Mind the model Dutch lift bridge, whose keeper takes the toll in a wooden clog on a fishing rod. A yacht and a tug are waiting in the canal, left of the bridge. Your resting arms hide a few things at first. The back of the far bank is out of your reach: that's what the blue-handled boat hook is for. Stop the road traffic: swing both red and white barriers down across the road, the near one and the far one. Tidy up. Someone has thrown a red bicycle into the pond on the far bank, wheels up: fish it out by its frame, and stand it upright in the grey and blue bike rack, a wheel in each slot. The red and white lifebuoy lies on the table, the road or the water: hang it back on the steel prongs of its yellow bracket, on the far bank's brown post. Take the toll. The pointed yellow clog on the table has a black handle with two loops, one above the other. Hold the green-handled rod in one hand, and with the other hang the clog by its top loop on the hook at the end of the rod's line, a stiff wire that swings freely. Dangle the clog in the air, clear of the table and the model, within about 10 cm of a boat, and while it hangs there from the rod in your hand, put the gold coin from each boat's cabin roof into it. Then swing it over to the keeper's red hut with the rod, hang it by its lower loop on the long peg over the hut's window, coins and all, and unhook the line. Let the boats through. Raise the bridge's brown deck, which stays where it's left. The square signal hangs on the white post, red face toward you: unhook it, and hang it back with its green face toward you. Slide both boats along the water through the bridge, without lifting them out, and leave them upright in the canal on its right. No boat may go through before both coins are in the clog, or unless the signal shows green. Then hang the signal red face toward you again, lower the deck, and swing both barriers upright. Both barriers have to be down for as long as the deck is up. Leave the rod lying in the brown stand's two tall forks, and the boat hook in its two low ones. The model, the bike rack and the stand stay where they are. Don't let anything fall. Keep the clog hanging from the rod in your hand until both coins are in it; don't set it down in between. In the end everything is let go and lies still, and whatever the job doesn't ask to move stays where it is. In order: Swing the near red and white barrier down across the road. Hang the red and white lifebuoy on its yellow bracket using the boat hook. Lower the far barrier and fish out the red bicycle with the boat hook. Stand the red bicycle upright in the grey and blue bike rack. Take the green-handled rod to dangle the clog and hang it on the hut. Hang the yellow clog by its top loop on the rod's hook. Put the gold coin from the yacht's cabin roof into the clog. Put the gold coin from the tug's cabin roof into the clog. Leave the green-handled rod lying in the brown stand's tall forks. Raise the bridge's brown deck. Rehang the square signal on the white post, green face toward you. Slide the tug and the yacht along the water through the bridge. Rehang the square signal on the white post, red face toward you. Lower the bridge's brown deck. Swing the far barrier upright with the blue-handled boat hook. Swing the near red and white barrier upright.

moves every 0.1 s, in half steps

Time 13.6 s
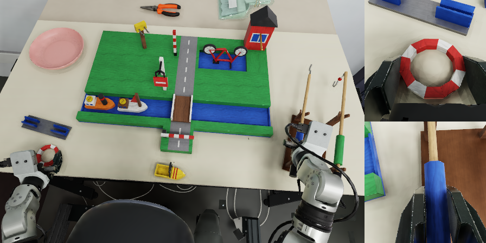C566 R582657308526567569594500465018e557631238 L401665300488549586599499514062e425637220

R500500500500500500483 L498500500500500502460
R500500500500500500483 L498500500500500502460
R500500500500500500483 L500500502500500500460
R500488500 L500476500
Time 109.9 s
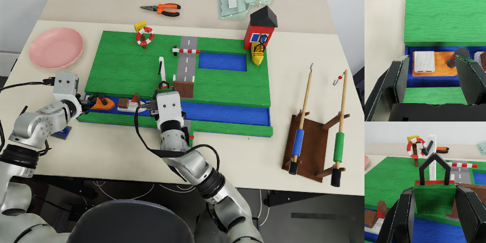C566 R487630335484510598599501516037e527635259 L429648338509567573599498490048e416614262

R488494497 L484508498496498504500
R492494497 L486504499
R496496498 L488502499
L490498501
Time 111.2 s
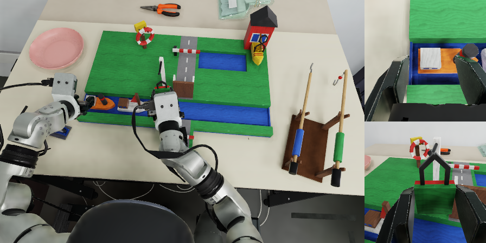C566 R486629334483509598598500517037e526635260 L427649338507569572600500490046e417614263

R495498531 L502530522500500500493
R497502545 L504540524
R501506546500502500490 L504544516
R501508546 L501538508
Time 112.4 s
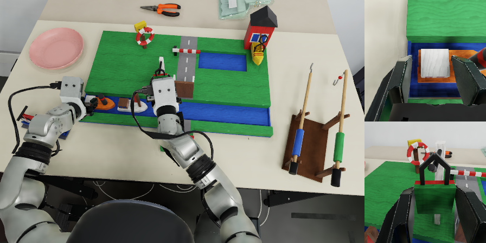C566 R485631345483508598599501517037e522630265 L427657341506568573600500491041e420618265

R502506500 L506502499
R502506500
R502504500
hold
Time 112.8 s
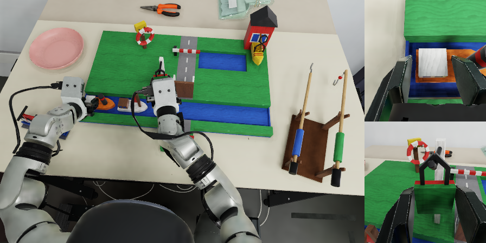C566 R485632345483508598599501517037e522631264 L428658341507569572600500490041e420618265

hold
hold
R500502500500500500514 L500500500500500500484
R500500500500500500511 L500500500500500500484
R500500500500500500509 L500500500500500500491
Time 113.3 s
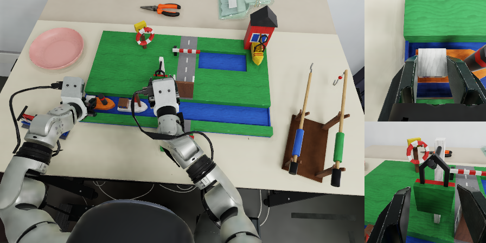C566 R485632345483508598599501517046e522631264 L428658341507569572600500490028e420618265

hold
hold
hold
R507498469
R512494438
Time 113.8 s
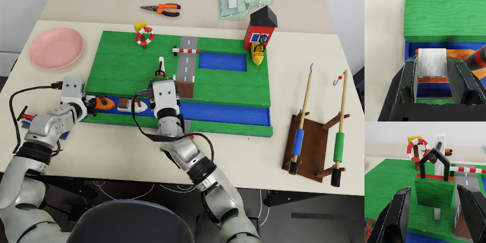C566 R486633343483509598599500517047e524632262 L428658341507569572600500490028e420618266

R537488414502490500500 L511500505
R559482406502480500500 L523500510
R587482405500470500500 L545500507
R593478408498462504500 L556500500
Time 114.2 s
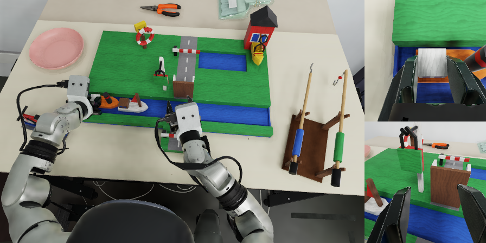C566 R500634327474511596596497527047e541636250 L432658343506568573600501491028e422619267

R606478413498462504500 L570500493
R606476417501460506500 L581500490
R613472422503460508500 L583498485
R620470431507458507500 L585500483
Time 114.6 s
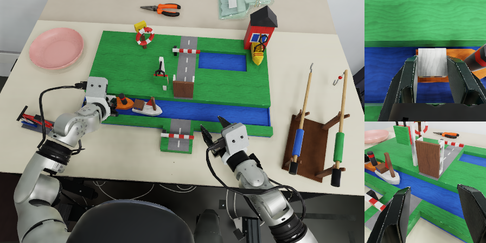C566 R519635312452516586587499549047e560627231 L445658341506568573600502491028e426622268

R606468451509464507500 L587498481
R593472470509472505500 L588498479
R582478477506478503500 L588498477
R584490475504480502500e505488491 L590498479
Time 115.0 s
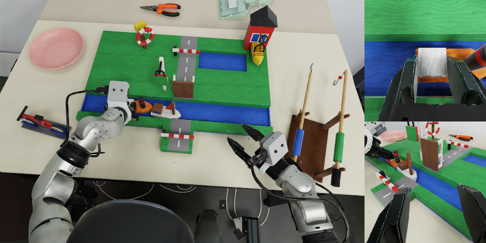C566 R532633305436513576577500564047e565620223 L458658338506568573600501491028e431626270

R580492476502480502500e502494500 L589498481
R580494476502482500500 L591496485
R578498476502482498500 L591496487
R578498476502482498500 L589496489
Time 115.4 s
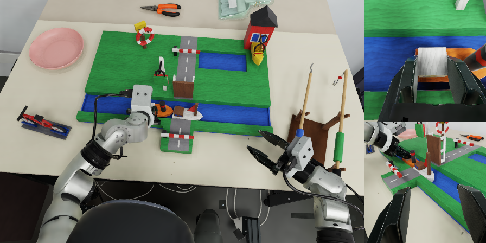C566 R544633300425511565565501576047e565620225 L476658335508569572599500489028e441630272

R578498476502482498500 L584496493
R576502474500484498500 L584498493
R554502482500492498500 L582496496e571502507
R533502489 L580496496
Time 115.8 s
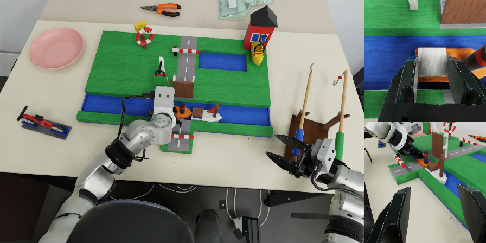C566 R553633297418511557557500582047e565619231 L490658333507569572599500490028e452630274

R516500494 L574496498502504504500
R512496499 L572496499502508504500
R512496499 L568496499504510504500
R510494501 L568498499504512502500
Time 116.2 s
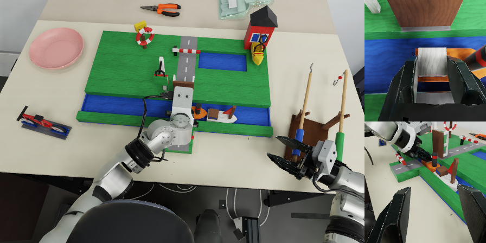C566 R553634297418512556557500582047e565619231 L502658333509569572599501487028e462628275

R508494501e506486497 L572498497504514502500
R506494501e506484497 L570496497504514502500
R504498500 L568496497502514502500
L564496497504512502500
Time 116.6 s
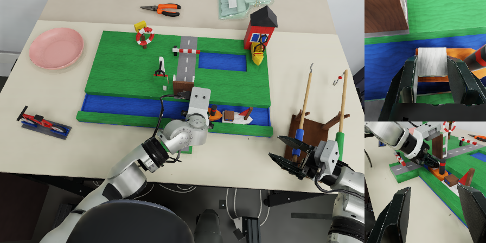C566 R554633296419511557557499582047e566617231 L513658333514569571598500480028e470624275

L540498500504508504500
L518498500504506504500
L508496501504504504500
L508494499
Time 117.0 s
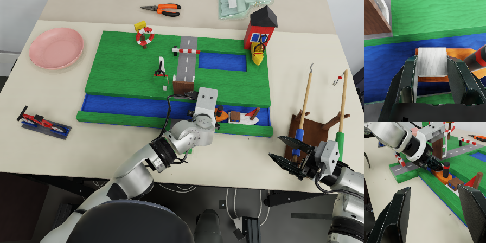C566 R554633296419511557557499582047e566617231 L517658333515569571598500479028e473621275

L504496500
L506496497
L506494499
L504496500
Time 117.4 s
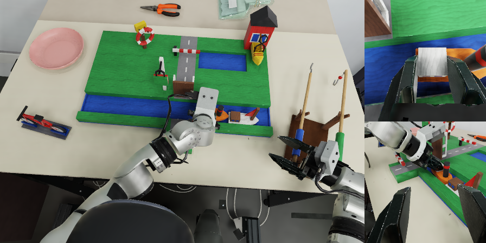C566 R554633296419511557557499582047e566617231 L517658333515568571598501478028e473621275

L504498500
hold
L502498500500500500513
L500498500500500498513
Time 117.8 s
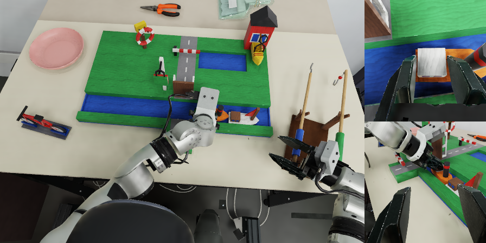C566 R554633296419511557557499582047e566617231 L517657333515568572597502478035e474621275

L500498500500500498508
hold
L498504498
L498504498
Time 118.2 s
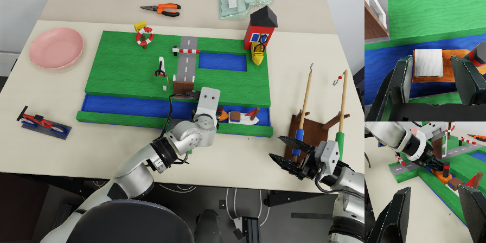C566 R554633296419511557557499582047e566617231 L518657332516568572597501477040e473621275

L500484498
L500462500
L483444494508498495500
L467436487517498490500
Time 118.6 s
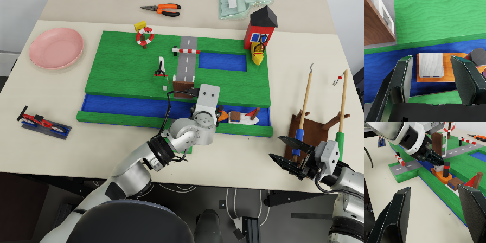C566 R554633296419511557557499582047e566617231 L517653332516567572597502477040e472621276

L460446482525498485500
L462456480528500483500
L462466480530498483500
L458466482533498485500
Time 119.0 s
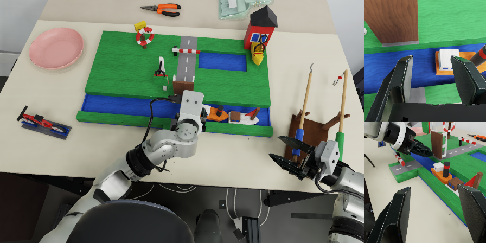C566 R554633296419511557557499582047e566617231 L507647329520554582598496479040e458631273

L433456489541496486500
L409448493549496485500
L397442511550496493500
L406438522544500497500
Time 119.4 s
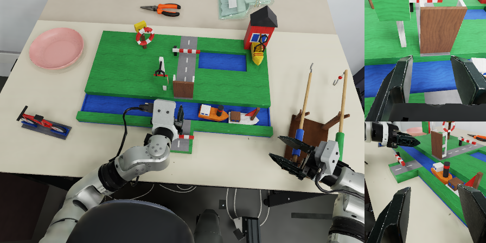C566 R554633296419511557557499582047e566617231 L491642329520532593598498480040e443636267

L426448528532500503500
L434460527524496502500
L463474516514496499500e483502488
L477486510508496499500
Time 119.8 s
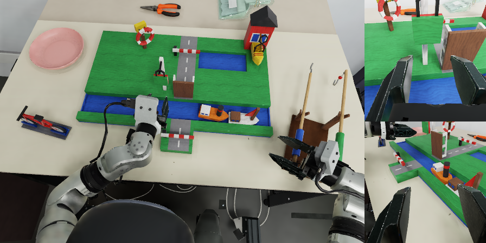C566 R554633296419511557557499582047e566617231 L483637332520521596598501480040e435634265

L486490505
L488494505
L488496505
L488496505
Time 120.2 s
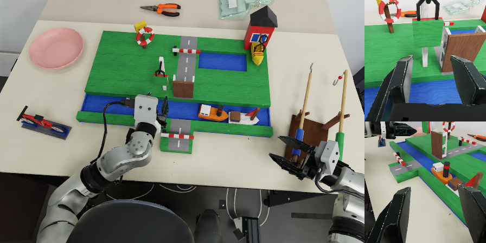C566 R554633296419511557557499582047e566617231 L483636332520520596598501480040e436635265

L490498503
L494498503
hold
hold
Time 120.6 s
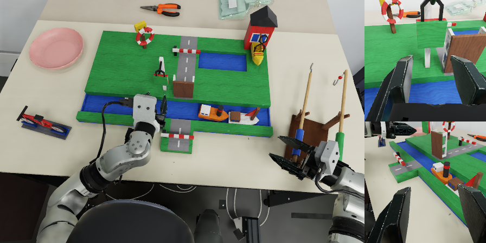C566 R554633296419511557557499582047e566617231 L482636332519520596598501481040e436635265

hold
L504502524500498500507
L509504545500498500507
L512508555
L509510549
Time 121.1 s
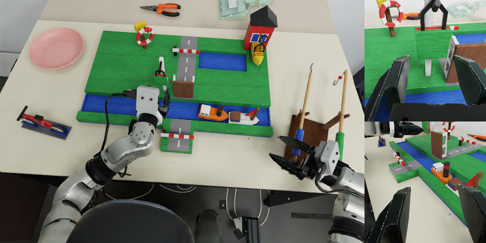C566 R554633296419511557557499582047e566617231 L483636339518519596598501482046e439634268

L508510539
L507508533
L506506521
L505502510
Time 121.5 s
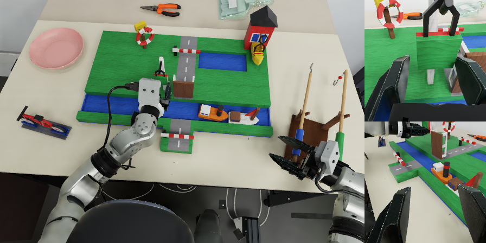C566 R554633296419511557557499582047e566617231 L483638344517520597598501483046e442633270

L506500501
L508496499
L508496499
L508496499
L506498499
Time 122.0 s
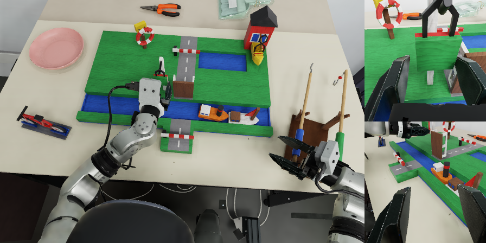C566 R554633296419511557557499582047e566617231 L483638345517520596598501482046e442633270

L504498500
hold
hold
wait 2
L502500500500498500460
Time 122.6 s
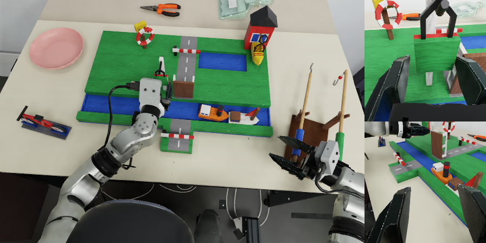C566 R554633296419511557557499582047e566617231 L484638345517520597598501482042e442632271

L500502500500498500460
L500502500500498500463
L500502500500500500463
L500502500500500500463
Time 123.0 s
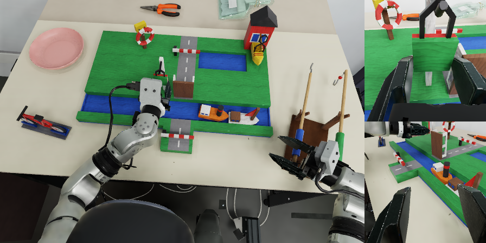C566 R554633296419511557557499582047e566617231 L484637345517519597598501483038e442633270

R490500501500496500500 L500490498
R480498502500494500500 L500476496
R468498503500490500500 L497476474
R462498504500488502500 L493482452
R452500505500484502500 L497490432500518498490
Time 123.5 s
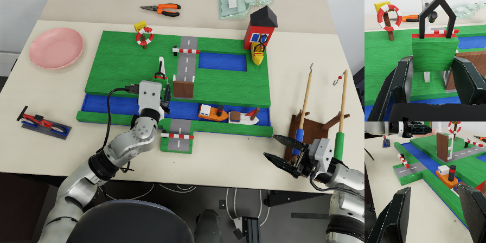C566 R550632297416511553553499585047e566617231 L484635339519519596598502480038e439633269

R442500504500480500500 L506494423500538498490
R432502505498478500500 L513496428500556498490
R430502505500476500500 L525496435500568496490
R426502506500476502500 L526496443500570496490
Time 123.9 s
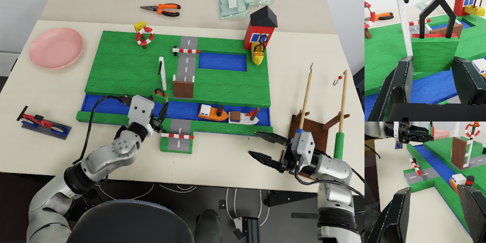C566 R539632298410510542543499591047e565618234 L485636328548521585587503451038e427631263

R426502506500474502500 L525498447500572496490
R424502504498474500500 L523498447499570494490
R424502504498474500500e491502533 L517500450499570494490
R424504504498474500500 L513502450500568496490
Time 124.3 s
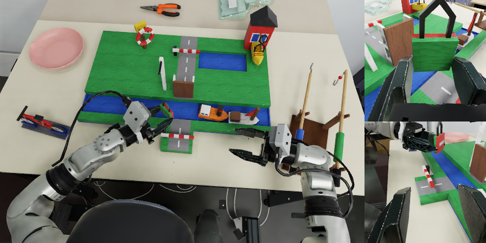C566 R527632299405510529529499596047e563620239 L490637318580520556557500418038e421626260

R424504504500474502500 L511502451500568498490
R432500503500478504500 L511504451500568500490
R438504500500478500500 L511508451500568500490
R444502502500480500500 L507510453500564500490
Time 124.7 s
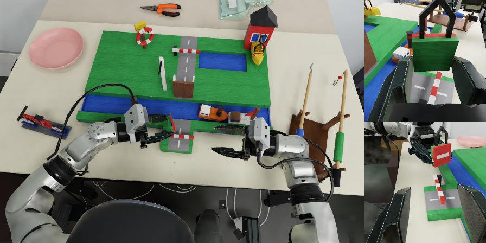C566 R516631300402508517517499599047e561621245 L493637309597519517518500402038e422624263

R446500504500482500500 L509510453498562500490
R458502502500486498500 L504508463498548500490
R466502501500488498500 L501506474498536500490
R472500501500490500500 L498504482498526500490
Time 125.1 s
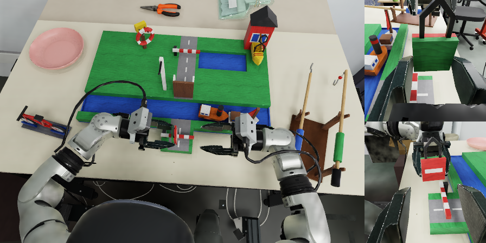C566 R510631301401508510510499600047e559622249 L495638303598520490490500401038e426625267

R472500503500490500500 L499500488500522498490
R480500502500494500500 L497500494500512498490e513508505
R486500499
R492498499 L497494506
